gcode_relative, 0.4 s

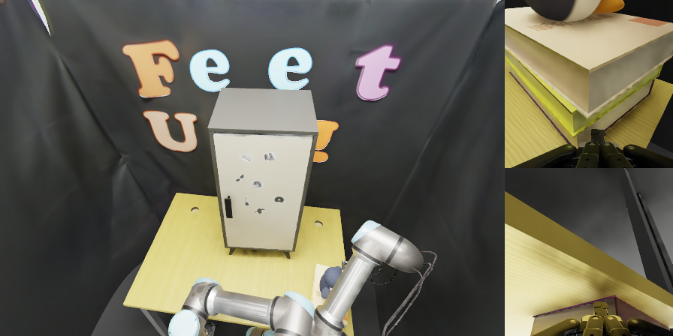R 449 -384 25, -54 57 -62, -73 -68 0, 0. L 202 -207 25, 51 -64 -57, -78 -63 1, 0. Camera -285 6 1500, 72 11 -68, 15 -99 -1

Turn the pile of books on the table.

T1 G91 G1 X-9.1 Y-12.8 Z0.6 A0.0 B0.2 C-6.2 S0.4
T2 G91 G1 X12.0 Y10.4 Z-0.3 A0.0 B-0.3 C-2.9 S0.2
